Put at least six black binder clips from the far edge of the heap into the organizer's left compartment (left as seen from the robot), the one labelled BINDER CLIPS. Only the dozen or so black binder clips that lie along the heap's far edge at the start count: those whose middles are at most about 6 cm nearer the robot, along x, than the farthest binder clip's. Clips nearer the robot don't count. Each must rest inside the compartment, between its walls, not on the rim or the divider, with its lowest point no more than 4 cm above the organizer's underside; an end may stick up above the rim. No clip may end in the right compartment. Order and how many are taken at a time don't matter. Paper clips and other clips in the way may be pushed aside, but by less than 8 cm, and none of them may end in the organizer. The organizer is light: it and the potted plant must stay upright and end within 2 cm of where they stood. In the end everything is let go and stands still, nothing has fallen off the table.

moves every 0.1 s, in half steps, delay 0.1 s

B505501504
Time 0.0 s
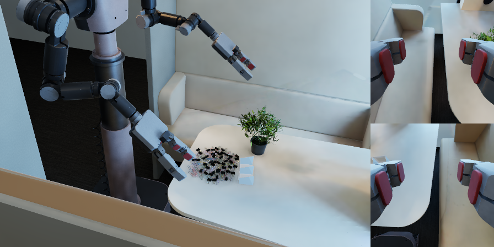C533 R502737547570568478469501405104e372672584 L590729732573564476468501405105e459669779 E500561

R506494498 L501498504 B510502510
R506494498 B514502515
R506496498 B518503516
R506496500 B518503518
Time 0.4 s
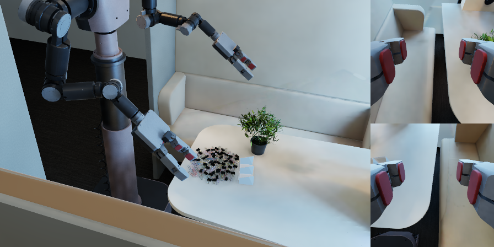C533 R505737547570568479470501405104e375672583 L592729734573564477469501405106e460669779 E500561

R506494500 B519504519
R504496499 B519504519
B519504519
B519504519
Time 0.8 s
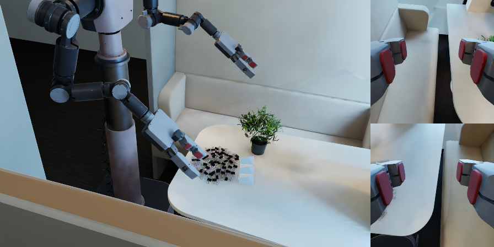C533 R515737550570568481473501404104e383672581 L595729739574564479472501404105e462669780 E500561

B519504520
B519504520
B519504520
B519504519
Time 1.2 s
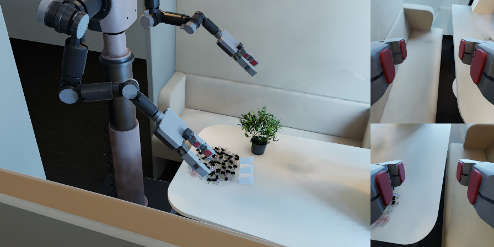C533 R525737553571568484477501403104e392672580 L598729745574564482476501403105e463669781 E500561

B518503519
B518503519
B518503519
B519504520
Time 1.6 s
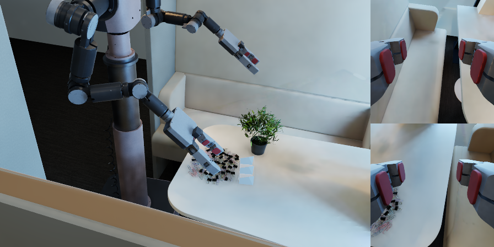C533 R534737556572568486480501402104e401672578 L600729751575564484479501402105e464669782 E500561

B519504520
B519504519
B519504519
B519504519
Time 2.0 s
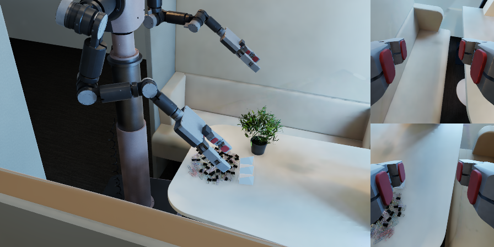C533 R544737560572568489484501401104e409672577 L602729757575564487483501402105e466669784 E500561

B519504519
B519503520
B519503520
B519503519
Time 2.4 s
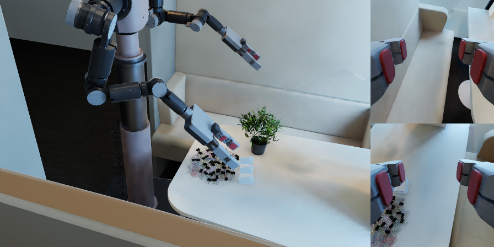C533 R553737564572568491487501401104e418672577 L605729763576564490486501401105e467669785 E500561

B519504519
B519504519
B519504519
B519504520
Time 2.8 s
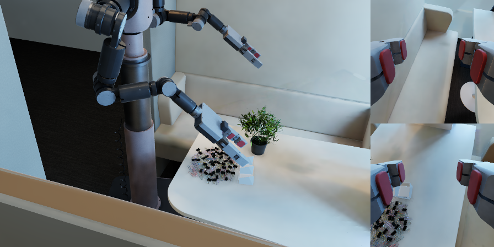C533 R562737569573568494491501400104e427672576 L607729769576564493490501401105e468669786 E500561

B519503520
B519503520
B519503519
B518504519
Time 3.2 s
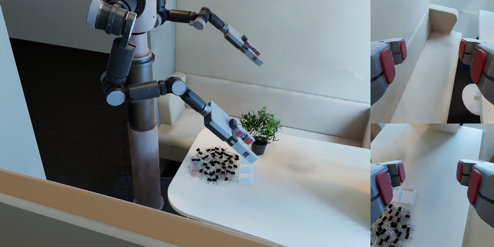C533 R571737573573568497495501400104e436672576 L608729776576564495493501400105e469669787 E500561

B519504519
B519504519
B519503519
B519503520
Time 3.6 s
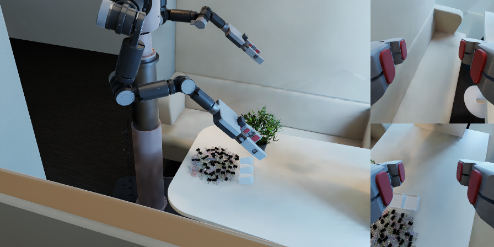C533 R579737578573568499498501400104e444672576 L610729782577564498497501400105e470669789 E500561

B519503520
B519503519
B519504519
B519504519
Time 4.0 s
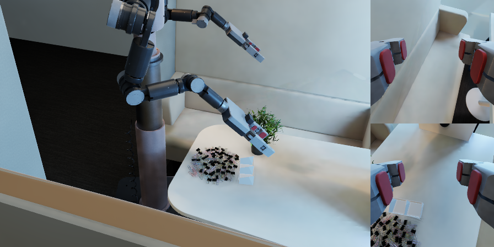C533 R588737584573568502502501400104e453672577 L611729788577564501500501400105e471669790 E500561

B519504519
B514503514
B509502509
B505501506
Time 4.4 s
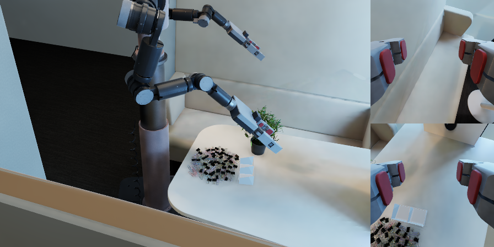C533 R596737589573568504505501400104e461672578 L612729794576564503504501400105e472669791 E500561

hold
hold
hold
hold
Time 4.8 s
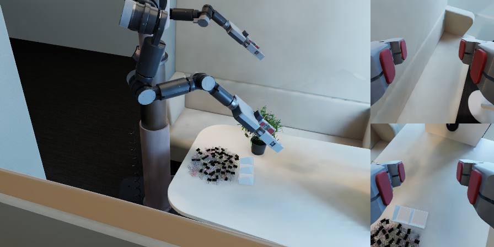C533 R597737590573568505506501400104e462672580 L611729795576564504505501400105e472669791 E500561

R486496509508518506500
R473490517515536511500
R462482530523554515500e518496615
R454480534529566519500e538484622
R454474540529568519500
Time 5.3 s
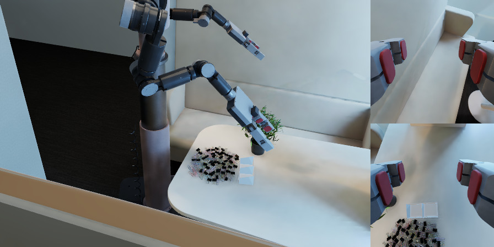C533 R590735593565576491473512404105e465671596 L612729795576564504505501400105e472669791 E500561

R452474540529568521500
R477482529517538511500e544482538 Le500500500
R499492512506508502500e519510475 Le500500500
R478492509511530511500
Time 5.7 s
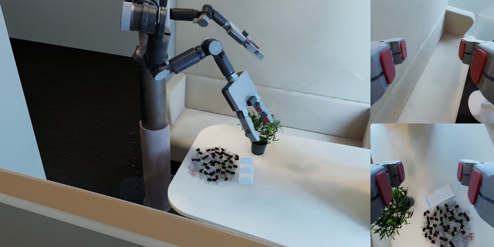C533 R583731600551584483440521423106e475666614 L611729796576564504505501400105e472669792 E500561

R479490511512530509500e533486520 Le500500500
R499490512504506500500e517504485 Le500500500
Re507512472 Le498500500
R479490511512530509500
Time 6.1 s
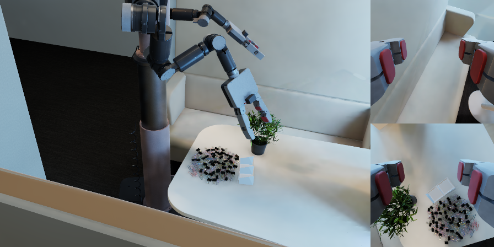C533 R580730601546587481430522433106e480665614 L611729796576564504505501400105e472669792 E500561

R477492511511530511500e539482516 Le500500500
R497492512504508502500e523500485 Le500500500
R479492511512530509500
R479494511512530509500e535480512 Le500500500
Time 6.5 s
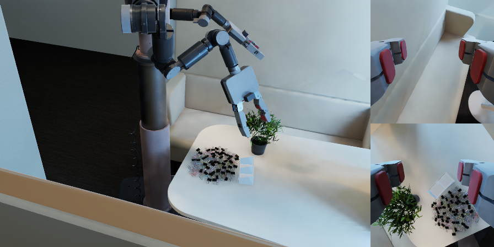C533 R576729602537591479417522449106e486663614 L611729796576564504505501400105e472669792 E500561

R499492510506508502500e523498487 Le498500500
R479492511511530511500
R477494511511530511500e532480508 Le500500500
R477490523517538511500e538476506
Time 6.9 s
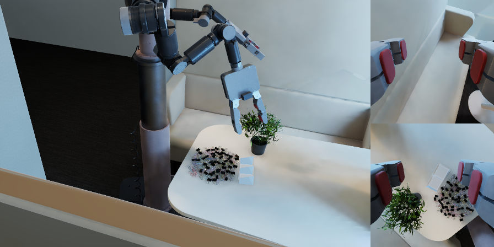C533 R572728605527594481407520468106e492659616 L612729796576564504505501400105e472669792 E500561

R480496509512530509500e528486497 Le498500500
R498494506504506502500e513498489 Le500500500
R479496511512530509500
R459498524523560517500
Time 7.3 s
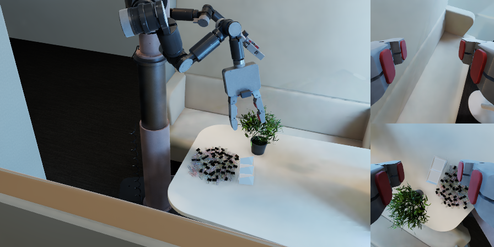C533 R567727607518597484402516488106e498656615 L611729796576564504505501400105e472669792 E500561

R456496532527564519500e540468500
R465498524521550515500e531486484
R475500513515538511500
R486510507510520507500
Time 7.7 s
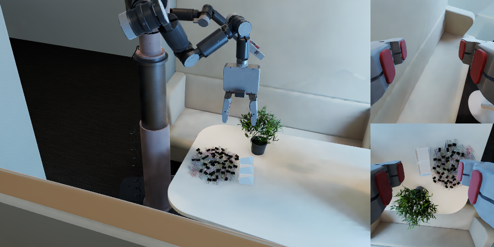C533 R559727613502600497405503530106e504652616 L612729796576564504505501400105e472669792 E500561

R498516502
R500510500e501512478
Re503510480
R500500496
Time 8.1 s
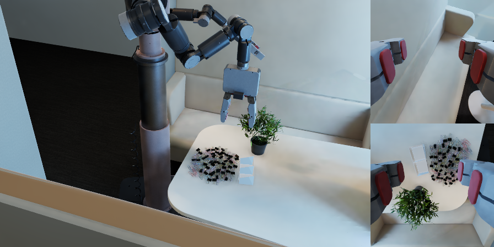C533 R558729614500600500407500536106e505652614 L612729796576564504505501400105e472669792 E500561

hold
hold
R500514500e502514498 L500514500e500514500
R500528500e502528500 L500528500e500528500
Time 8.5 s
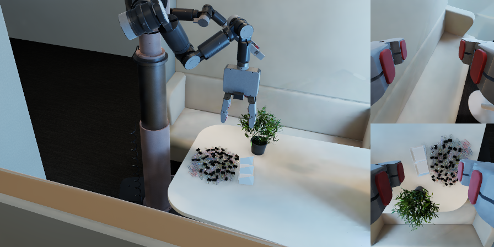C533 R558729613500600499406500535106e505653613 L612729796576564504505501400105e472670792 E500561

R500536500e500536500 L498536500e500536500
R500536500e500536500 L500536500e500536500
R500536500e500536500 L500536500e500536500
R500536500e500536500 L500536500e500536500
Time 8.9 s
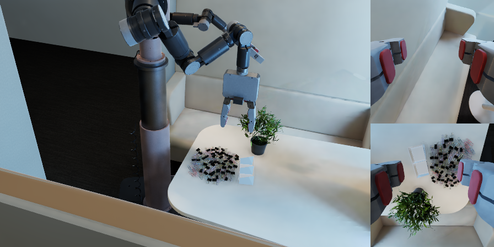C533 R558736613500600500406500535106e505659613 L612735796577564504505501400105e472676792 E500561

R500536500e500536500 L500536500e500536500
R500536500e500536500 L500536500e500536500
R500536500e500536498 L500536500e500536500
R500536500e500536498 L500536500e500536500
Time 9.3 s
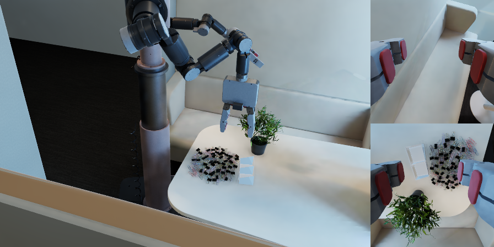C533 R558743613500600500406500535106e505666613 L612742796577564504505501400105e472683792 E500561

R500536500e500536500 L500536500e500536500
R500536500e500536500 L500536500e500536500
R500536500e500536500 L500536500e500536500
R500536500e500536500 L500536500e500536500
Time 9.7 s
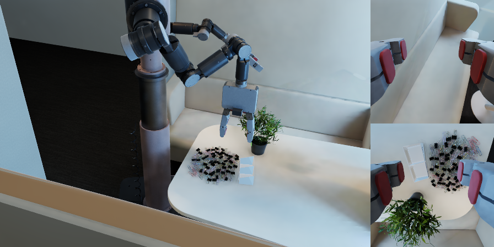C533 R558750613500600500406500535106e505673613 L612749796577564504505501400105e472690792 E500561

R500536500e500536500 L500536500e500536500
R500536500e500536500 L500536500e500536500
R500536500e500536500 L500536500e500536500
R500536500e500536498 L500536500e500536500
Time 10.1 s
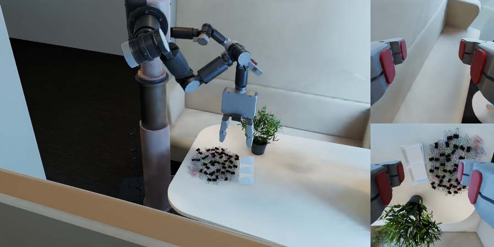C533 R558757613500600500406500535106e505680613 L612756796577564504505501400105e472697792 E500561

R500536500e500536498 L500536500e500536500
R500536500e500536500 L500536500e500536500
R500536500e500536500 L500536500e500536500
R500536500e500536500 L500536500e500536500
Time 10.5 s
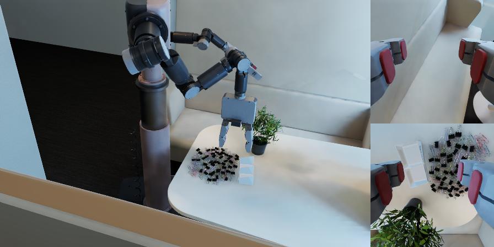C533 R558764614500600500406500535106e505687613 L612763796577564504505501400105e472704792 E500561

R500536500e500536500 L500536500e500536500
R500536500e500536500 L500536500e500536500
R500536500e500536500 L500536500e500536500
R500536500e500536500 L500536500e500536500
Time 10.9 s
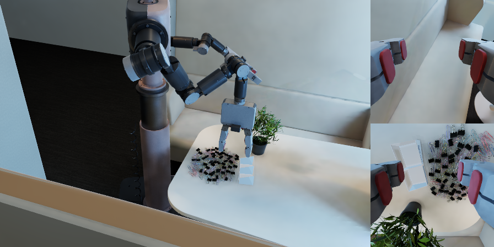C533 R558771614500600500406500535106e505694613 L612770796577564504505501400105e472711792 E500561

R500524500e500524500 L500524502e500524500
R500512500e500512500 L500512500e500512500
R500506500e500508500 L500506500e500508500
R500506500e502508502 L500506500e500510500
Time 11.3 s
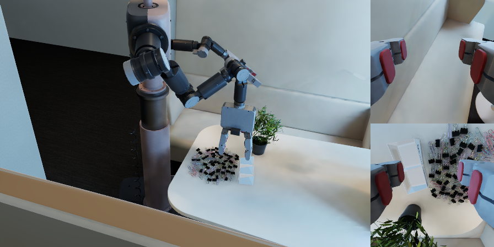C533 R558775613500600500406500535106e505698613 L612774796577564504504501400105e472715792 E500561

R500506500e502510502 L500506500e502512500
R500506500e500508500 L500506500e500510500
R498506500e500506500 L500504502e500506500
R500506500e502508502 L500506500e500508500
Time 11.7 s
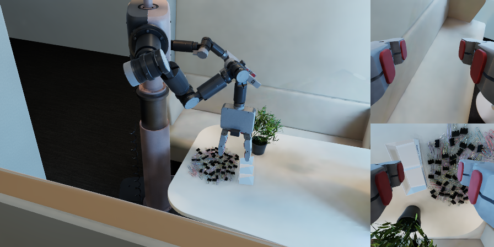C533 R558776613499600499406500535106e505699613 L611776796576565504505501400105e472716792 E500561

R500506500e502508502 L500506500e500510500
R500506500e502510502 L500506500e500512502
R500506498e502508500 L500508500e500510502
R500506500e502506500 L500506500e500508500
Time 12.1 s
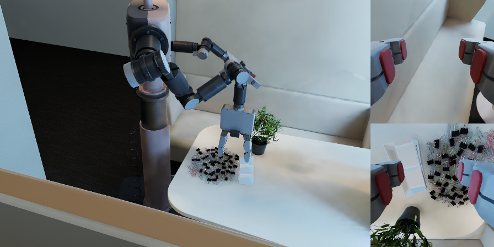C533 R557777613499600499406499535106e505701613 L611777796576565504504501400105e472717792 E500561

R500506500e502508500 L500506500e500510500
R500506500e502508502 L500506500e500512500
R500506500e502508502 L500506500e500510500
R500504500e502506500 L500506500e500506500
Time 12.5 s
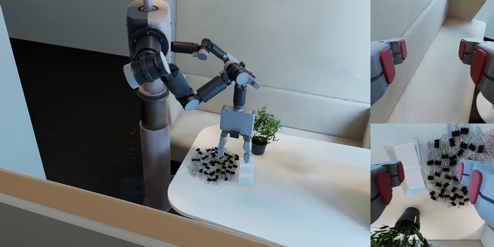C533 R557778613499600499406499535106e505702613 L611778796576565504505501400105e472718792 E500561

R500506500e502508500 L500506500e500508500
R500506500e502508502 L500506502e500510500
Re502508502 L500504502e500510502
Re502504500 Le500506502
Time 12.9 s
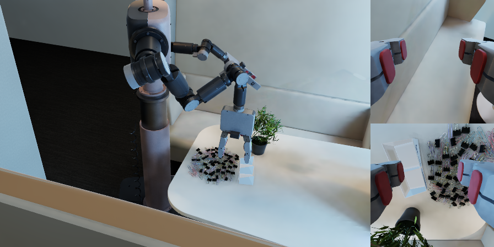C533 R557779613499600499406499535106e505702613 L611779796576564504504501400105e472719792 E500561

Re502500500 Le500502500
Re500500500 Le500502500
Re500500500 Le500502500
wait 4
R498506496498482500486
R494512492496466500486
R491518486496448498491
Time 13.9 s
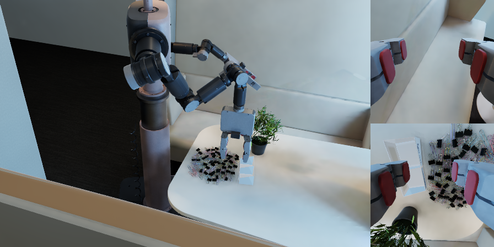C533 R558779613500600499404500527089e504704611 L611779796576565504504501400105e472719792 E500561

R489522481496434498487e489538439
R487524479494430498495e490536429
R487524475494428498487
R487524477494430498496
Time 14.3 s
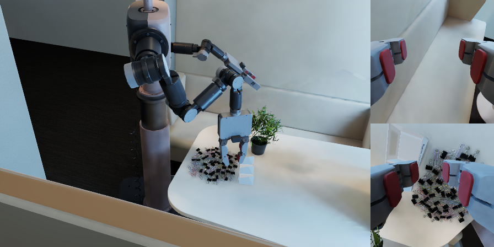C533 R556784609503600496403502477058e502710601 L611779796576565504504501400105e472719792 E500561

R487524477494432498486
R487524479494432498500
R487524479494430498486
R487526479496432498486
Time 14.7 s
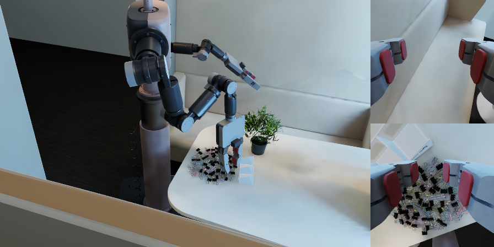C533 R553788605507600495428502431041e498714590 L611779796576565504504501400105e472719792 E500561

R487526479496436498506
R489522483494448500500
R491518485496460500500
R496518492498480500500
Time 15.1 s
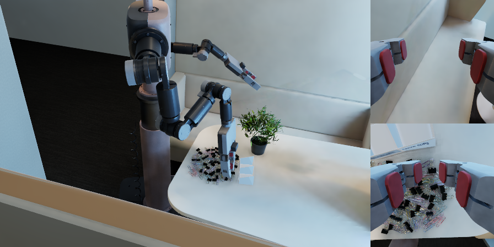C533 R552793602510599496464500407038e495716580 L611779796576565504504501400105e472719792 E500561

R498520496
R500516500
R498514500
R498508500
